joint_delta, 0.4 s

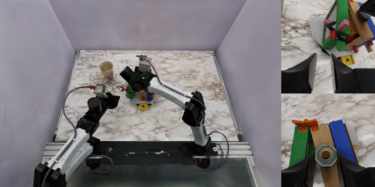R joints 55 119 113 -54 54 54, 375 21 196, 83 -22 -52, -26 -97 0, 38. L joints -22 38 19 5 1 -26, 266 182 162, 89 -38 -24, -25 -87 42, 27. Camera -162 46 951, 50 -1 -87, -1 -100 1

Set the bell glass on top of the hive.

R510548576393548594462 L500500500500500500501
